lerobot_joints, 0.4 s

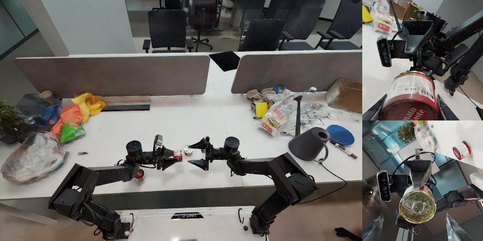R joints 22 92 31 56 -66 115, 258 -26 179, 3 100 -4, -52 -1 -85, 71. L joints -21 87 28 52 64 -22, 250 38 179, 7 -100 -5, -86 -8 51, 52. Camera -98 33 835, 65 -3 -76, -3 -100 1
{"right_j1.pos": 22.1, "right_j2.pos": 92.3, "right_j3.pos": 31.0, "right_j4.pos": 56.3, "right_j5.pos": -65.7, "right_j6.pos": 115.1, "right_grip.pos": 80, "left_j1.pos": -21.2, "left_j2.pos": 86.6, "left_j3.pos": 27.9, "left_j4.pos": 51.7, "left_j5.pos": 64.1, "left_j6.pos": -21.9, "left_grip.pos": 59}

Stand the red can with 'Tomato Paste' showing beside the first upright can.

{"right_j1.pos": 23.2, "right_j2.pos": 84.5, "right_j3.pos": 45.8, "right_j4.pos": -0.6, "right_j5.pos": -42.5, "right_j6.pos": 92.4, "right_grip.pos": 81, "left_j1.pos": -17.1, "left_j2.pos": 64.6, "left_j3.pos": 35.8, "left_j4.pos": -16.1, "left_j5.pos": 43.7, "left_j6.pos": 14.2, "left_grip.pos": 13}
